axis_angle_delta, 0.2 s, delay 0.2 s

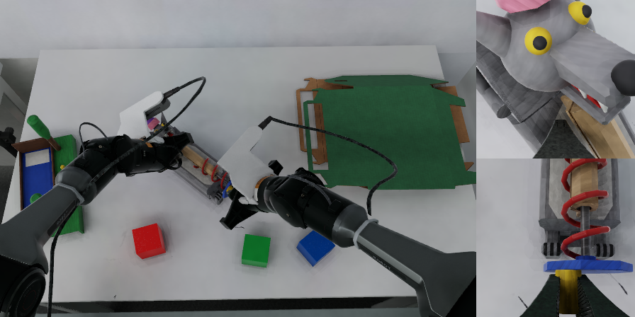R 277 12 103, 33 43 -84, 78 -63 -1, 13. L 364 136 77, 37 -29 -88, 29 -86 41, 0. Camera 4 -3 850, 42 1 -91, 0 -100 -1

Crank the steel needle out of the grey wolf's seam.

right position: -1.6 -1.4 -3.7; rotation: -0.83 0.52 0.19 3.7; gripper: 0.0
left position: -1.4 0.6 -2.1; rotation: 0.32 0.94 -0.10 4.7
